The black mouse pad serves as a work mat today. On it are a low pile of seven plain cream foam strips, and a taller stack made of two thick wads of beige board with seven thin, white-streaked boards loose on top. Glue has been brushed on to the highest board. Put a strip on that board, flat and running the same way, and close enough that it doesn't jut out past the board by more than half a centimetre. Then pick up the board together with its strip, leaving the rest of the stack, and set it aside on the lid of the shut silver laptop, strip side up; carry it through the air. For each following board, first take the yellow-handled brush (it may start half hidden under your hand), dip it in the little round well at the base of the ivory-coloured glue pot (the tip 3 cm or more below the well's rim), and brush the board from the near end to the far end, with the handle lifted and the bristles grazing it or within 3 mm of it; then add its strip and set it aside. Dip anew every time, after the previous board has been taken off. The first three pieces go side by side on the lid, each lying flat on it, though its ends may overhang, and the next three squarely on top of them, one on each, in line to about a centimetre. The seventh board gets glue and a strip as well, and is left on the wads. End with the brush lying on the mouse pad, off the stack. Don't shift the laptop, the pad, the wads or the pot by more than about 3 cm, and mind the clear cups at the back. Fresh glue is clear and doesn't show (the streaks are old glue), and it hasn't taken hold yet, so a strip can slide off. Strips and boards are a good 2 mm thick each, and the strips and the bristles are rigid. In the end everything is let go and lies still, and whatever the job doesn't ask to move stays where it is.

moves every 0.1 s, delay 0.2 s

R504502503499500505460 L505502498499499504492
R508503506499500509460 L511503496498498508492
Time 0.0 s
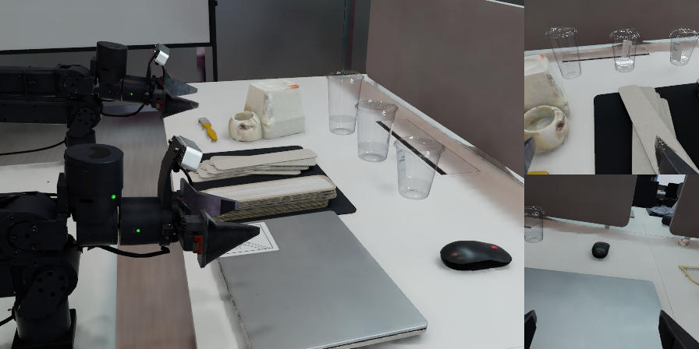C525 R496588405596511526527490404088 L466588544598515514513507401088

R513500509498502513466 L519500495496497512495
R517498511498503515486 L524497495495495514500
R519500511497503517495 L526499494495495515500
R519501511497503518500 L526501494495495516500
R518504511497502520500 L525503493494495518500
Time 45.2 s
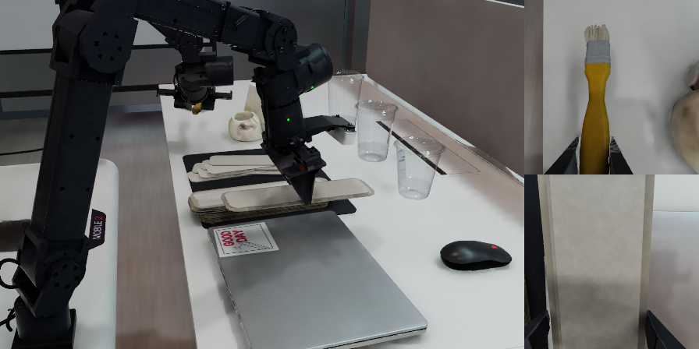C525 R516602445522597505526499403069 L461603576497567574599509495021

R505504465 L497485492487519508490
R506505465 L500484492487519507490
R505505466501500499500 L502484492487519507490
R505506466 L503485492487520507490
R505505466 L505486492487520507490
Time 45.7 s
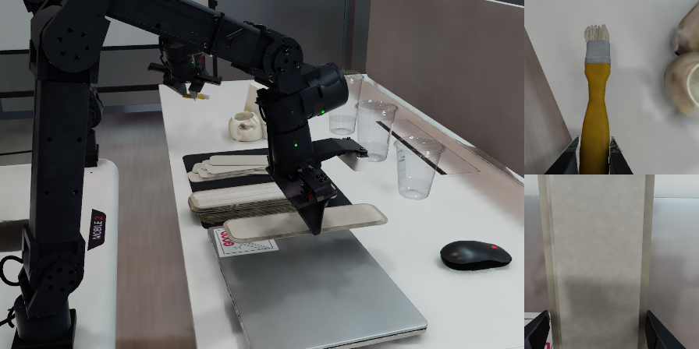C525 R517605427522597505525500403069 L459595574507581559593516466021

R505505465 L507486492487520506490
R505506465500500499500 L510486492487520506490
R504508466 L511487492486520506490
R504512469 L513488491486519506490
R504514475 L513489492487518505490
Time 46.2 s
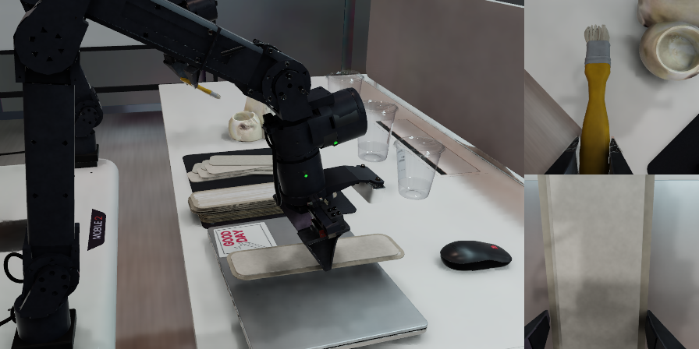C525 R519609409522597505523499403069 L461588572513591539578515439021

R504510485 L510493493491513503490
R504511491 L511493494491513503490
R503515494 L513492494490514504490
R502514496 L513494495491512502490
R503510497 L511495494491511502490
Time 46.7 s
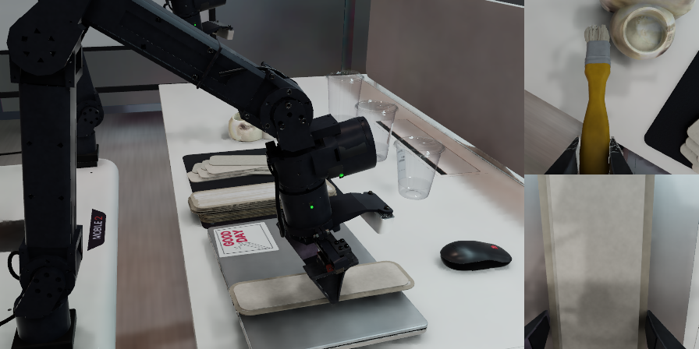C525 R520615401522597505524500403069 L466583570512597523561511422021

R503508499 L511495495492510502490
R502508500 L511496495492509501490
R501507500 L510496495493507500490
R502504500 L510496495493507500490
R502502500 L511496495494507500490
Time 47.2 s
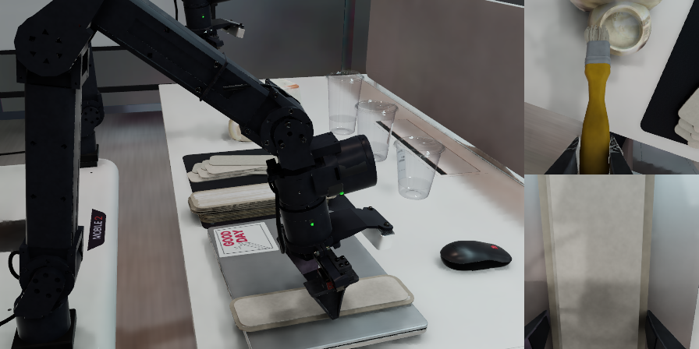C525 R520618400523597505524500403069 L469581570509599513550506414021

R501502500 L511497495494507500490
R501502501 L508498495495505500490
R501502500 L505499495496502499490
L504499496496501498490
L505499496497501498490
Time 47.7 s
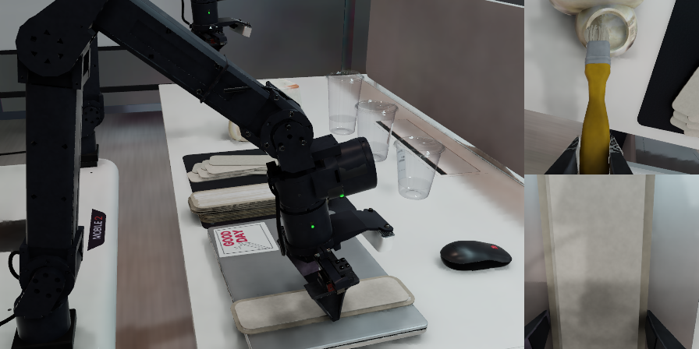C525 R521619400523597505524500403069 L471580569507599508543504410021

L505499497497501498490
L505500497497500498490
L504500497
L502500499
L502499500
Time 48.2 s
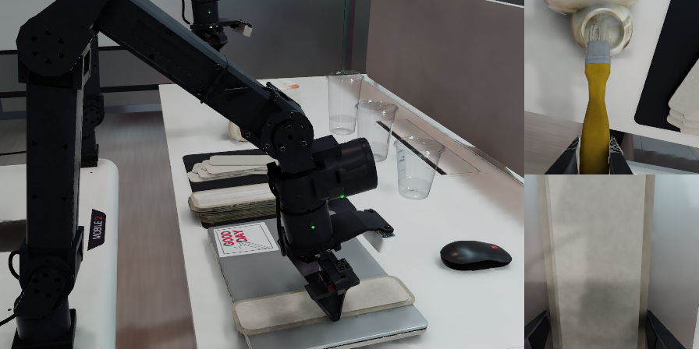C525 R521619400523597506524500403069 L472580569508600505543501410021

L501500500
hold
hold
hold
hold
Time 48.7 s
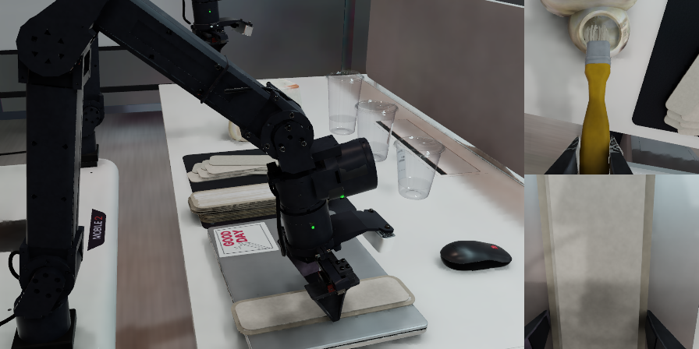C525 R521619400523597506524500403069 L473580569509599505543500410021

R500500500500500499514
R500500500500500499512
R499500500500500500506
R498500500
R498500500
R498500500
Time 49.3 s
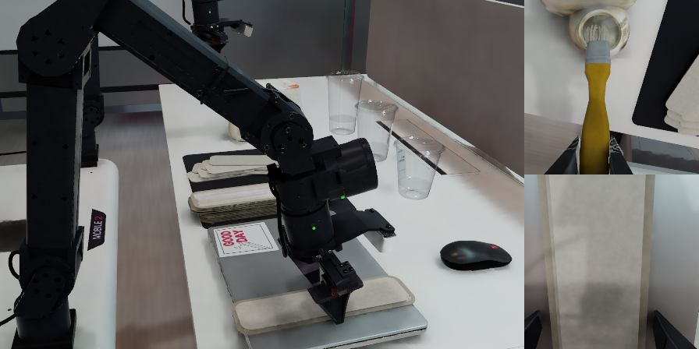C525 R521619400524597506524500403080 L472580569509599505543500410021

R498500500 L503506501499501503490
R498500500 L507512503498501506490
L509518504496500509490
L507518503496500509490
L505515502497500508490
L503508500498500505490
L502506500498500504490
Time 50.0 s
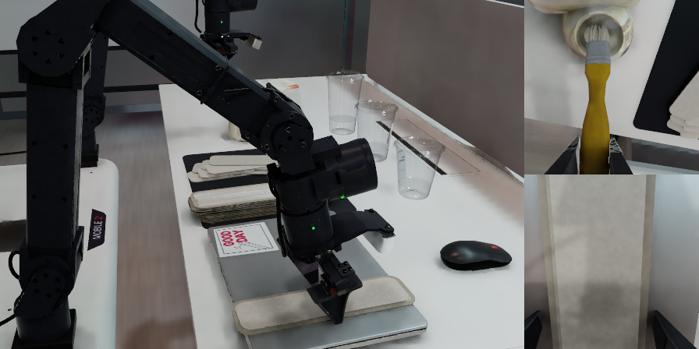C525 R521619400524597506525500403080 L476587570499600500543500410021

L502507501498501504490
L502508500498501505490
L502507500498500505490
L502506500498500504490
L501507500498500504490
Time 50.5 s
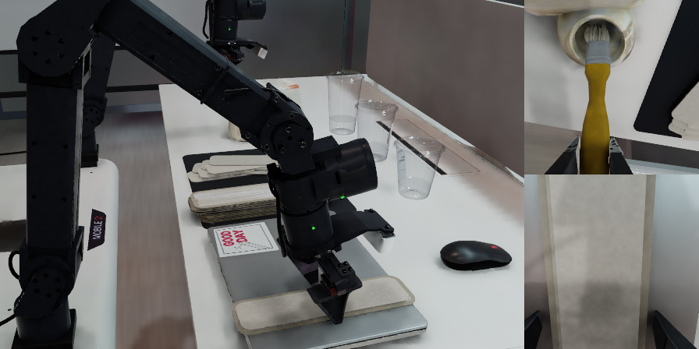C525 R521619400524597506525500403080 L478590571494600497543500410021

L501506500498501504490
L500504500499501503490
L499501499
L498500499
L498500499
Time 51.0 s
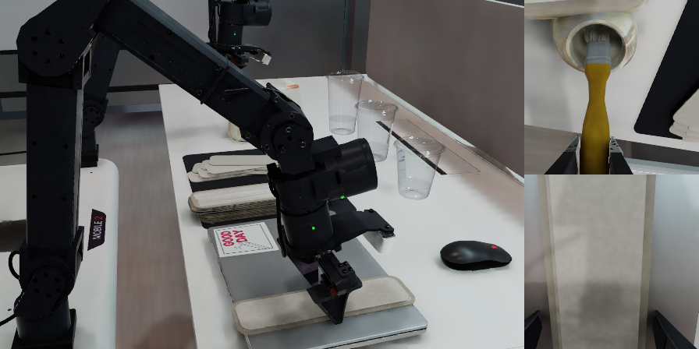C525 R521619400524597506525500403080 L479593572491599495543500410021

L498500499
L498500499
hold
hold
hold
hold
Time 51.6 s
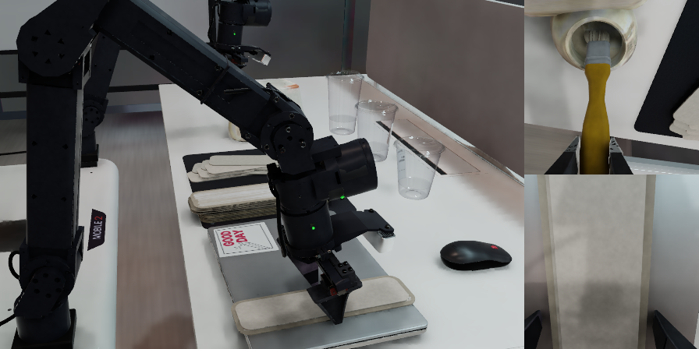C525 R521619400524597506525500403080 L478593571490599495543500410021

hold
R500493500 L496493499502500498490
R500486500 L492487497503500494490
R503476506 L487477494505499489490
R507468512500500497500 L486471493506500486490
R507472522 L486475486505503486490
R505479528 L487482479504506488490
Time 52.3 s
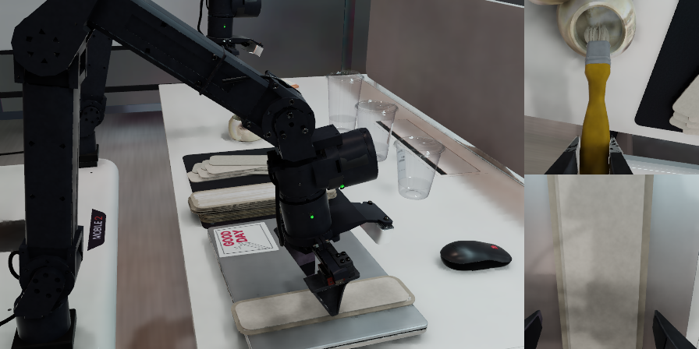C525 R520612402521598506525500403080 L473585569500600500543501410021

R505484532 L490493471502509492490
R507486532500500498500 L492500468500511495490
R508487532 L493504466500512496490
R507487532 L493503465499513496490
R507487532 L494502465499513496490
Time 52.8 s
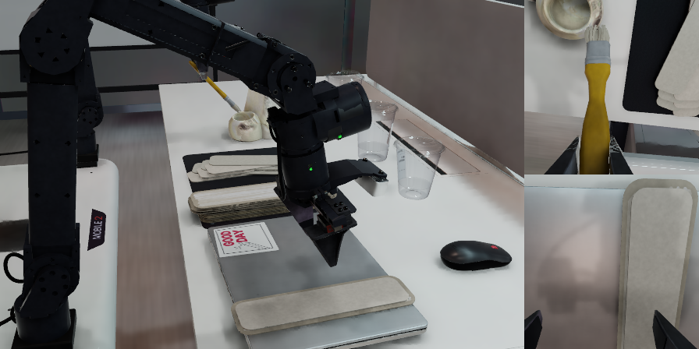C525 R520605417521598506527500404080 L467582555510599503529500404021

R507487531501501498500 L494503465499512496490
R506491518 L493504465499512496490
R505495507 L493504465499511496490
R505497501 L493504466499511496490
R506497501 L493504466500511496490
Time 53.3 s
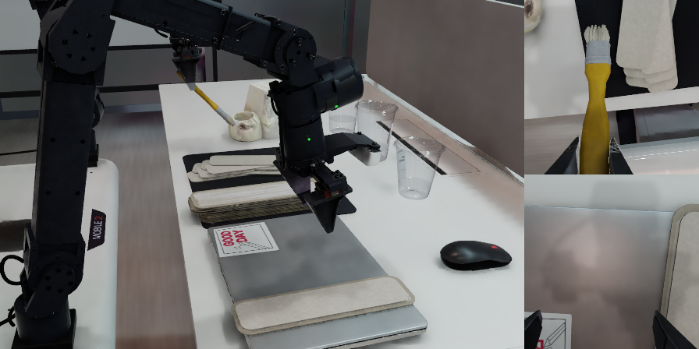C525 R520602428521598506527500404080 L463583538514599499506499400021

R506497501501500497500 L493503466500511496490
R506497501501500497500 L494503466499511496490
R506497501 L494504466499510496490
R504498501 L493504465499510496490
R502498501 L493504465499511496490
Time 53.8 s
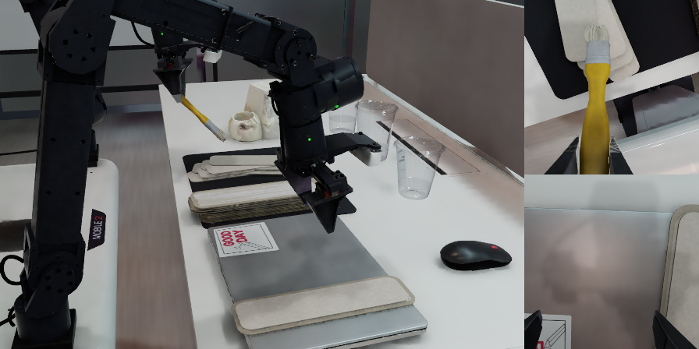C525 R521601428522597506527500404080 L459585521518598496484499401021

L494503465499511496490
L494503465499510496490
L494504465499510497490
L493505465499510497490
L493504464499511496490
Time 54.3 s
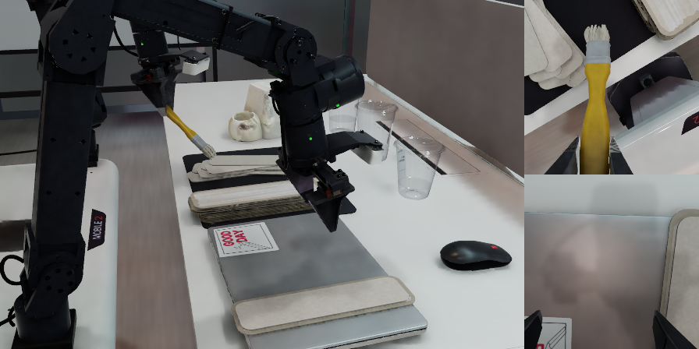C525 R522601428523597506527500404080 L454587504520598491463499407021

L498502477499506497490
L499504480499504497490
L498504479499504497490
L497505477498505498490
L498506482498503498490
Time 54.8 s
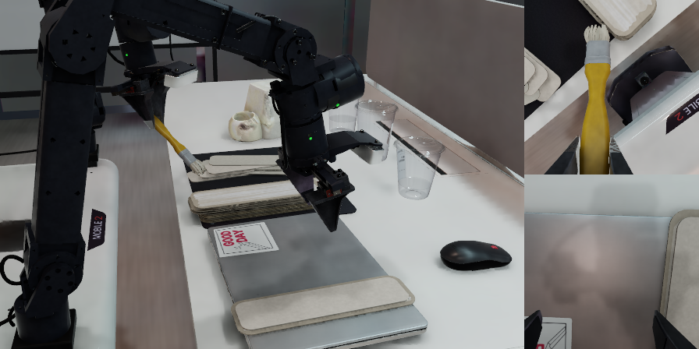C525 R522601428523597506527500404080 L451589492521597489451501413021

L500506485
L500505488
L501505490499500499490
L501503493
L501504493
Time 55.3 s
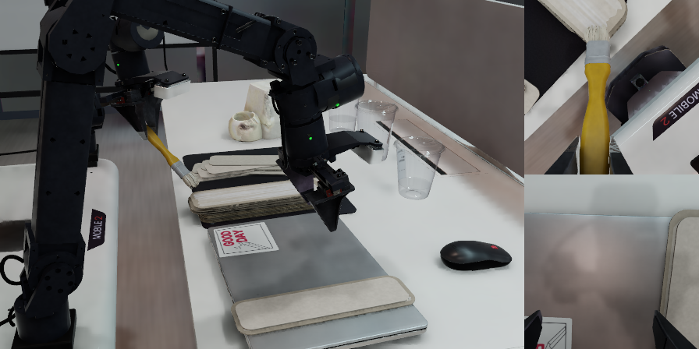C525 R522601428523597506527500404080 L450591486521597488447501415021

L501504492
L501505492
L501505493
L501503495
L502501497
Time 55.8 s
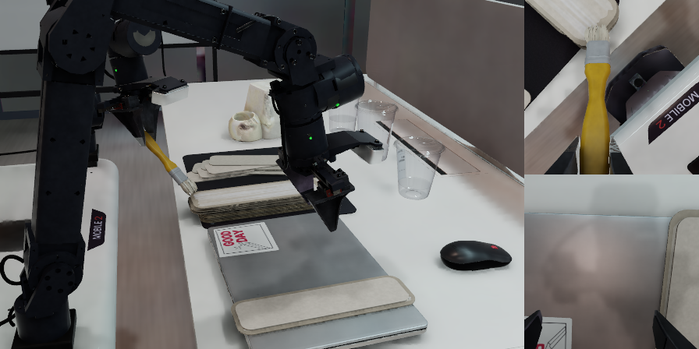C525 R522601428523597506527500404080 L449593484521597488447501415021

L503500498
L503500498
L503500498
L503500498
L502501498
hold
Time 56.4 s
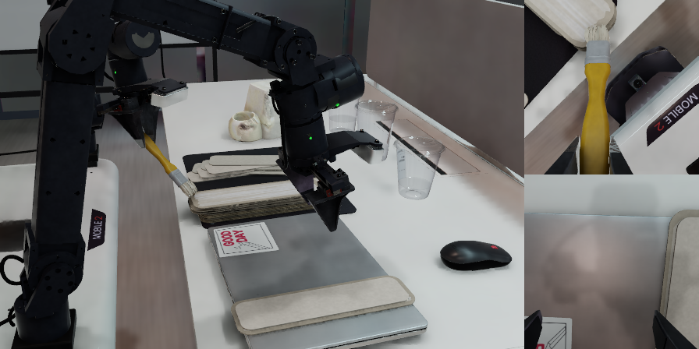C525 R522601428523597506527500404080 L449593483522597487447501415021

hold
hold
hold
L503502501
L506504502
L512504503
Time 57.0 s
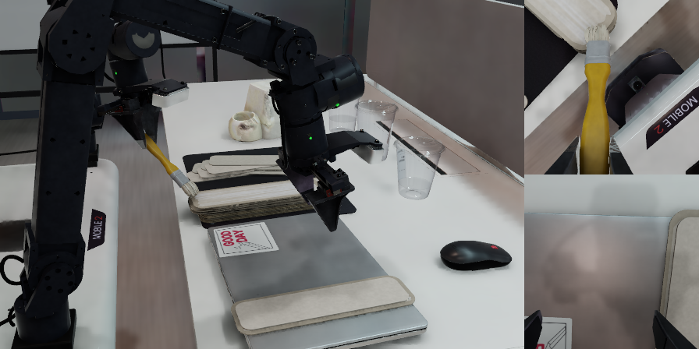C525 R522601428523597506527500404080 L450594483522597487447501415021

L517502504
L524500505
L529498505
L533498506
L534499506499503500490
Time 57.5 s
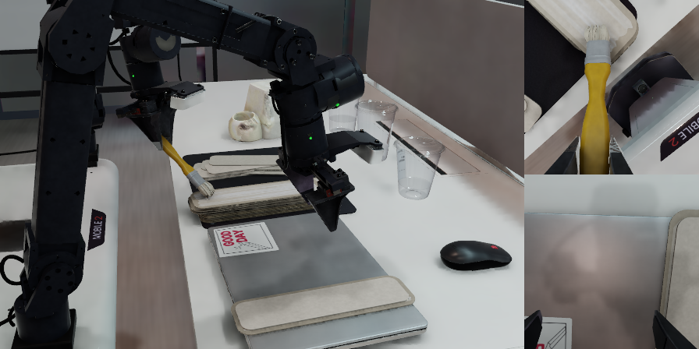C525 R522601428523597506527500404080 L459595486523597489449502414021

L535499506499503500490
L535498505498503500490
L535498505498503500490
L534498505
L534498506
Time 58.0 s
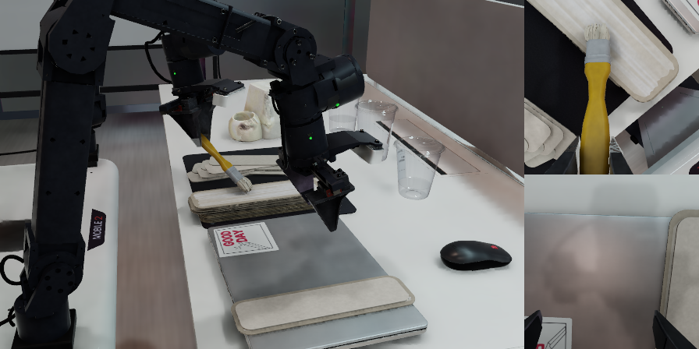C525 R522601428523597506527500404080 L477596491522597488449501414021

L534498506
L532498506
L526498505
L517498503
L513498501
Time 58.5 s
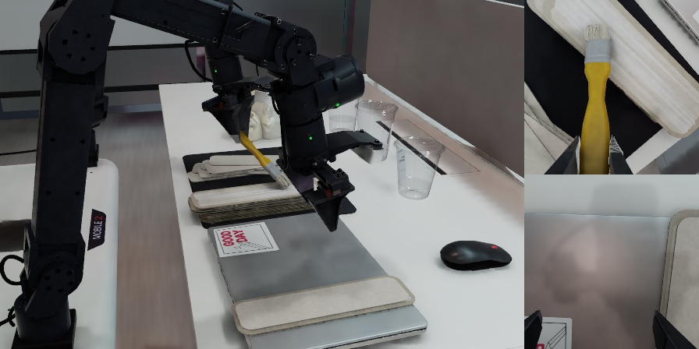C525 R522601428523597506527500404080 L494596496523597488449501414021

L512498500
L511498500
L508499500
L507499500
L506498500
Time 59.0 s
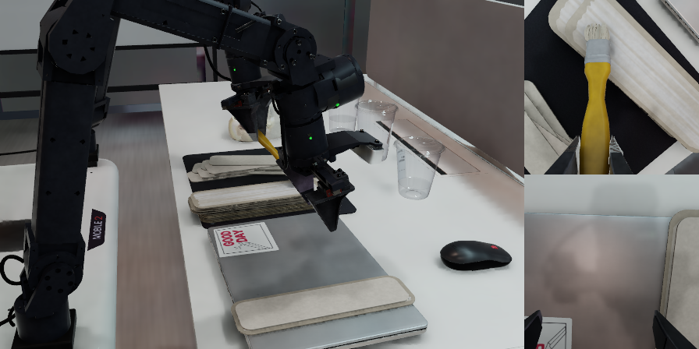C525 R522601428523597506527500404080 L500596498522597488448501415021

L505498499
L504498499
L504498499
L503498499
L501498499
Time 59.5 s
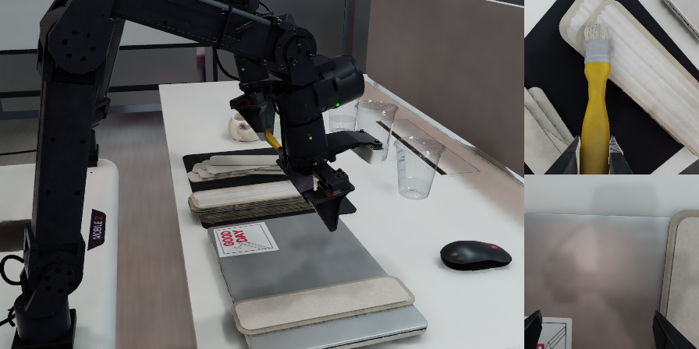C525 R522601428523597506527500404080 L503596499522597488448501415021

L499498498
L499498497
L499499497
L499499498
hold
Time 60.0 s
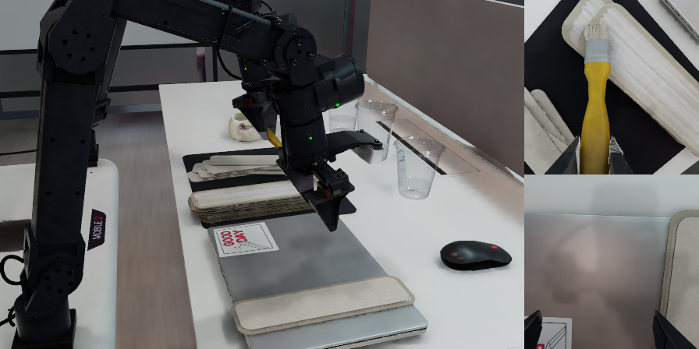C525 R522601428523597506527500404080 L504595499522597487447500415021

hold
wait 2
L500492501
L500485502500499499490
L497488513499495495490
L493494524498491491490
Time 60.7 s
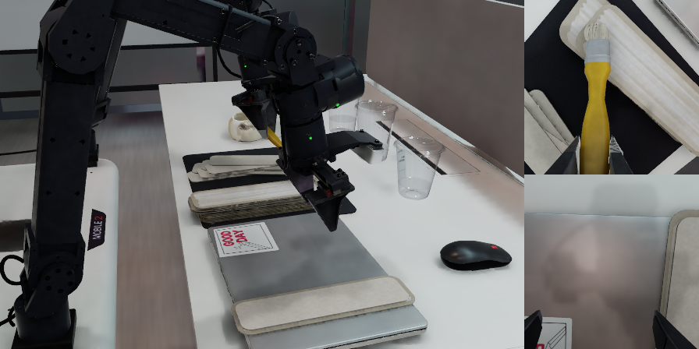C525 R522601428523597506527500404080 L504594498522597486447500415021

L495501531497488487490
L498507531497488485490
L499511531497488485490
L499510531496488485490
L500509531496488485490
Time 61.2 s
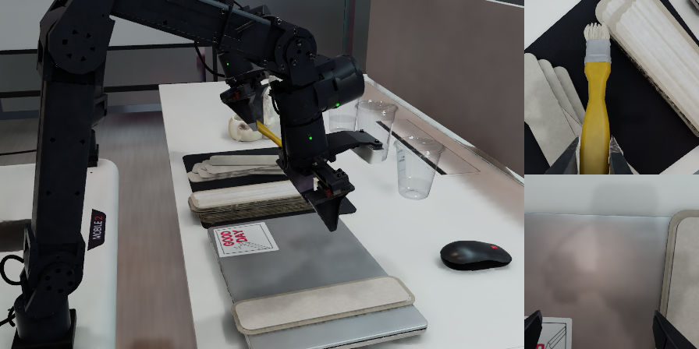C525 R522601428523597506527500404080 L498596512538592487460504408021

L500509530496488485490
L500509530496489485490
L499509530496489484490
L499509530496489484490
L499508529496489484490
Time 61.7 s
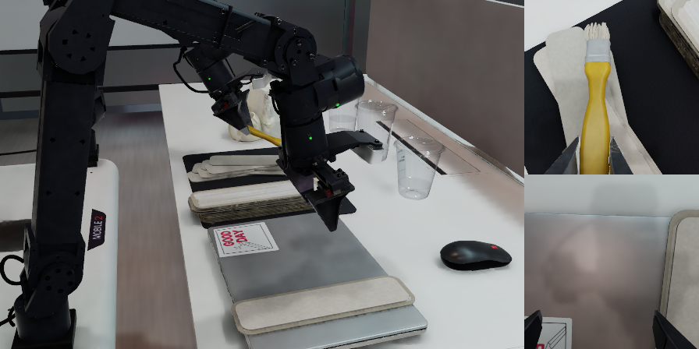C525 R522601428523597506527500404080 L494603527557582492479505402021

L499507530496489484490
L499507530496489484490
L499510528496489485490
L500512526497490486490
L501516521497493488490
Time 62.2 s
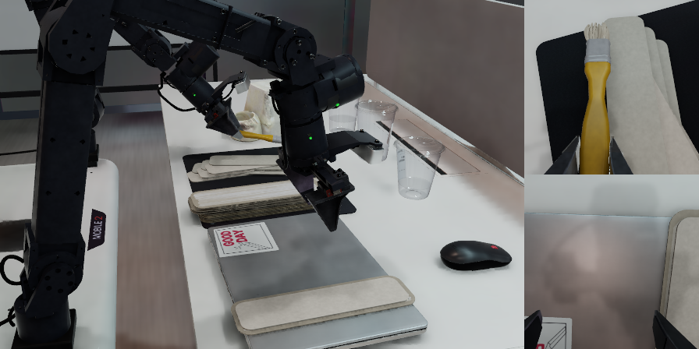C525 R522601428523597506527500404080 L489610541573569500497503400021

L502518516498495490490
L504516509499497492490
L505512504500498493490
L505508502500499495490
L504507502500499496490
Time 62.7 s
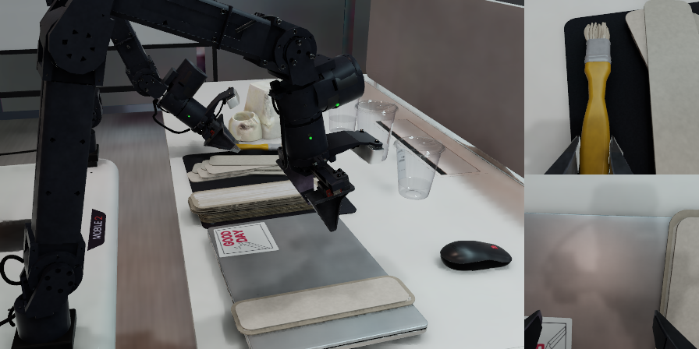C525 R522601428523597506527500404080 L488621548579562505505501400021

L502504501499499497490
L499502501
L498502501
L497503501
L497503501500499501514
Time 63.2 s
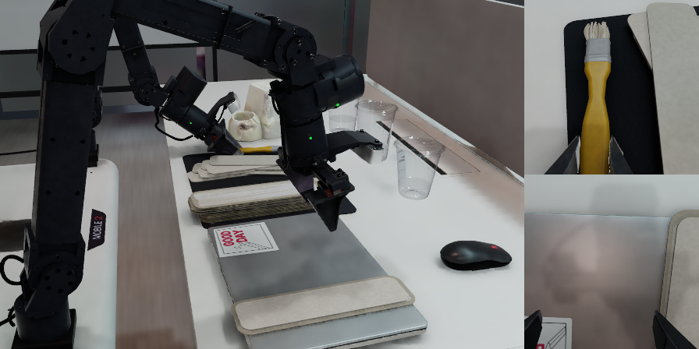C525 R522601428523597506527500404080 L490622548581558505505500400021

L498502501500499501512
L498503500500499501509
L498503499
L498502499
L498502499
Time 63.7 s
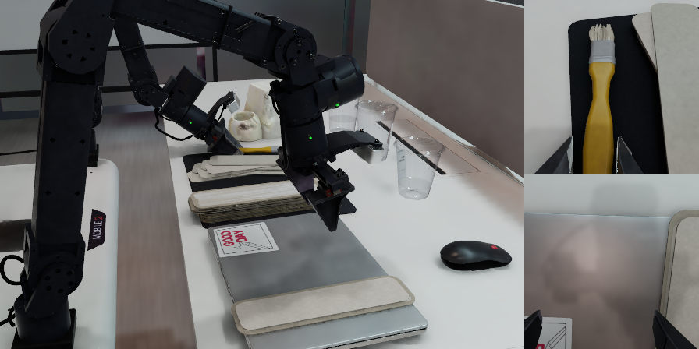C525 R522601428523597506527500404080 L490622549581558506507500400032

L498495499
L498489499
L503479497500500504508
L510470494501500505508
L514476488500501511500
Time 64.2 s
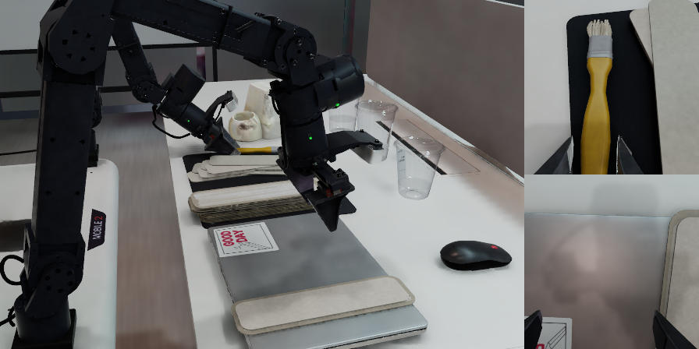C525 R522601428523597506527500404080 L489619548579561505506500400035

L514488485500500517500
L515494483500500520500
L514496484501500520500
L514495484501500520500
L514494484500500519500
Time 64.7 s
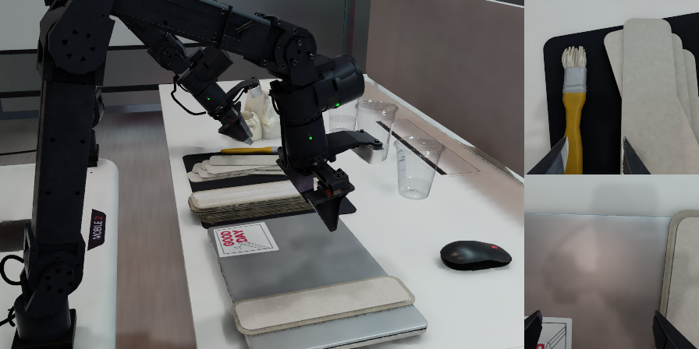C525 R522601428523597506527500404080 L497612540562579503503501400039

L508496490500499512500
L507496492500499510500
L510495492501500510500
L512493491501500509500
L507495494500500507500
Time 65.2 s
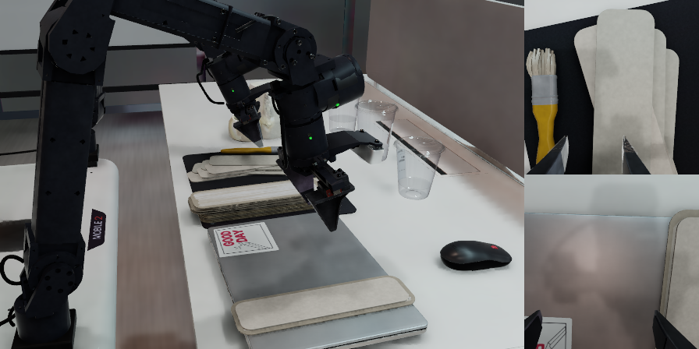C525 R522601428523597506527500404080 L502611534541591501502500400039

L505496496500499505500
L506495495500500504500
L508494494500500504500
L507494495500500504500
L507495495500500504500
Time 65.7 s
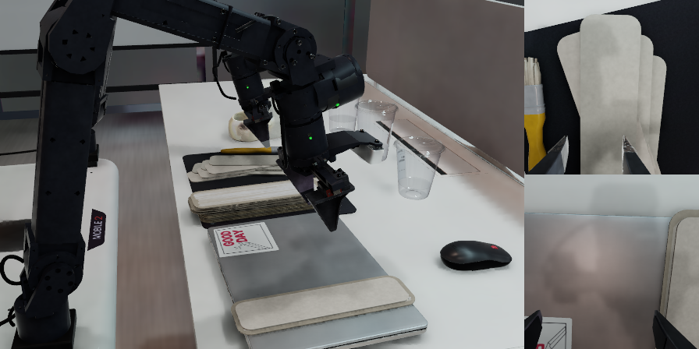C525 R522601428523597506527500404080 L505610531530595501501500400039

L506495495500500504500
L505496497
L503496499
L503496500
L504496500
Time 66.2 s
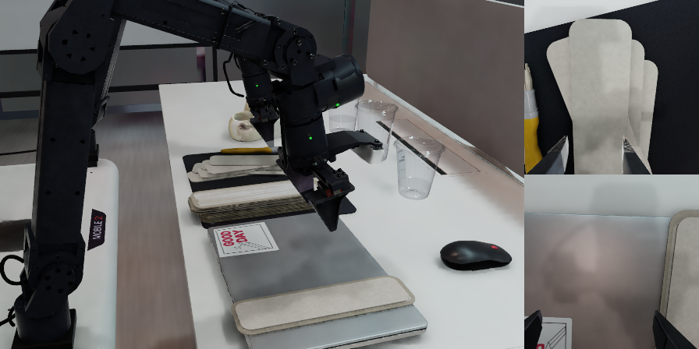C525 R522601428523597506527500404080 L506610530524597501501501400039

L504495500
L504495500
L503497500
L502498500
L502498500
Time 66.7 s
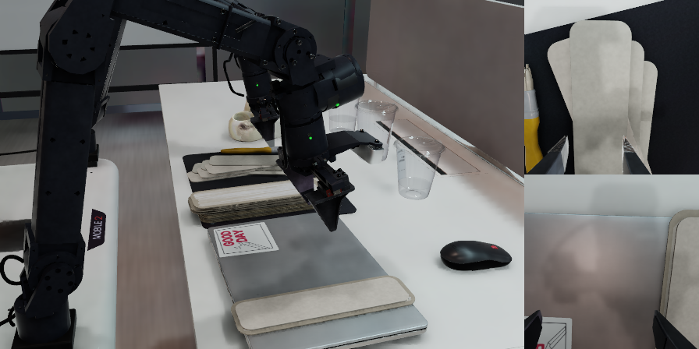C525 R522601428523597506527500404080 L506610530525597501501501400039

L502498500
L501498500
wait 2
L498504500
L494510500
L491515500500501500500
L491515500
L494511499500502500500
L496509499
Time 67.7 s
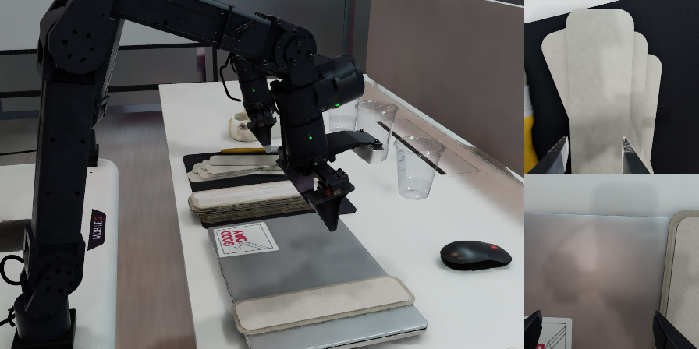C525 R522601428523597506527500404080 L504614530525597501501500400039

L496508499
L495508499
L496508499
L497508499
L498506499
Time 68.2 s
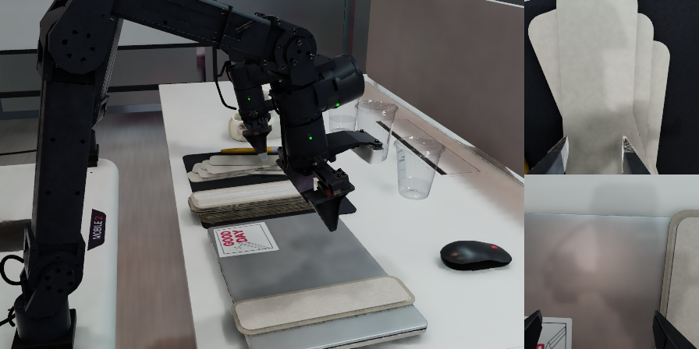C525 R522601428523597506527500404080 L502617530525597501501500400039

L499506499
L499507499
L498506499
L497506499
L498505499
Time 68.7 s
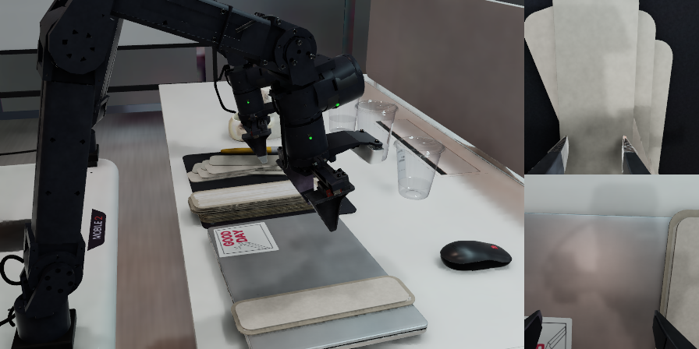C525 R522601428523597506527500404080 L502619530526596500501500400039

L498504499
L498504499
L498504499
L498503500
L498502500
L498502500
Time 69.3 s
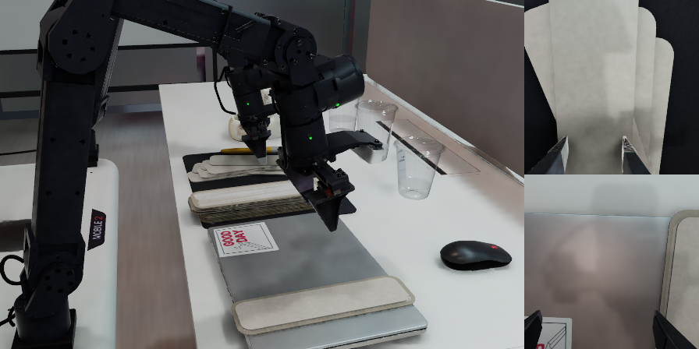C525 R522601428523597506527500404080 L502619530526597500500500400039

L498502500
L498502500
L498502500
L498501500
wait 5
L499499500
L499497500
L499497500
L499497500
L500497500500501500533
L500497500500500499533
L501497500500500499520
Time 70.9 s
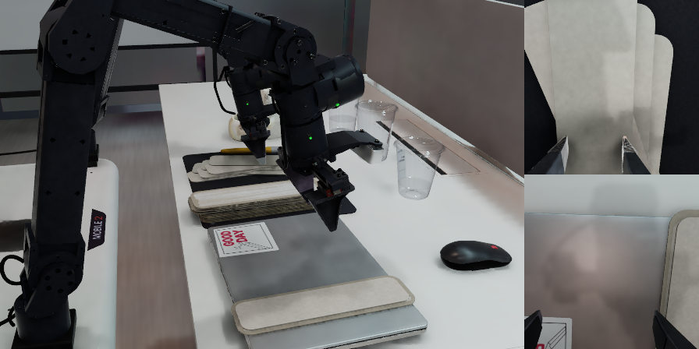C525 R522601428523597506527500404080 L501619530525597500499500400052

L505495500
L505496500
L504496500
L503497501
L503497501
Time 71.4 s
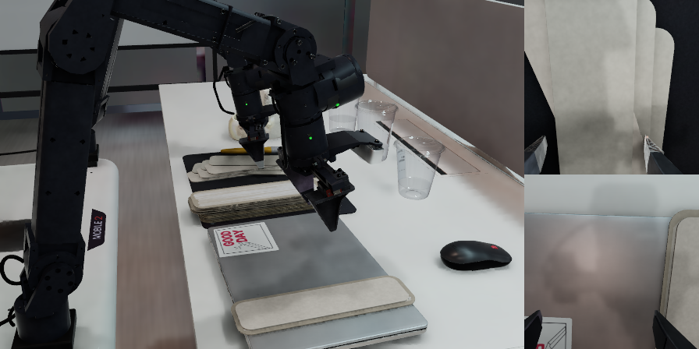C525 R522601428523597506527500404080 L501620529524597500499500400072

L503498500
L502499501
L501501501
L500502501
L500503501
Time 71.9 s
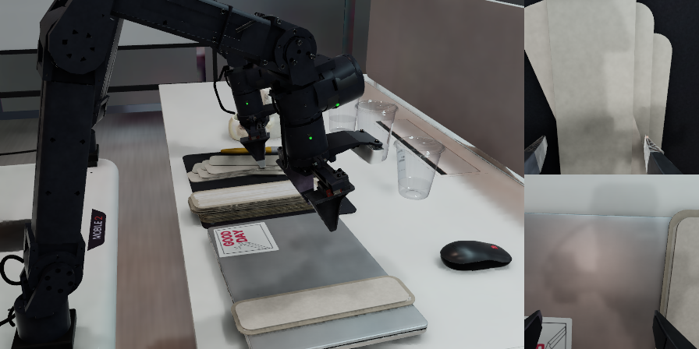C525 R522601428523597506527500404080 L502619529526597500499500400072

L499504501
L498503501
L498503501
L498503501
L498503501
